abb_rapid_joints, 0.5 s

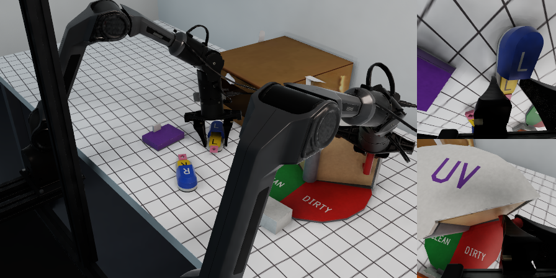R joints 8 115 -89 31 31 -41, 523 -180 120, 57 30 -76, 46 -89 0, 15. L joints -18 119 -80 -10 53 -56, 384 177 16, 2 -13 -99, 74 -67 10, 47. Camera -207 -587 626, 51 68 -53, 80 -60 0
T_ROB_R: MoveAbsJ [7.7,114.9,-88.6,30.9,31.5,-41.1], vmax, fine, tool0;
T_ROB_R: g_MoveTo 15.1;
T_ROB_L: MoveAbsJ [-17.9,119.0,-79.7,-10.2,52.6,-56.1], vmax, fine, tool0;
T_ROB_L: g_MoveTo 47.2;

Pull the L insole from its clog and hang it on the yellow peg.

T_ROB_R: MoveAbsJ [7.7,114.8,-88.6,30.7,31.4,-40.9], vmax, fine, tool0;
T_ROB_R: g_MoveTo 10.9;
T_ROB_L: g_MoveTo 36.9;
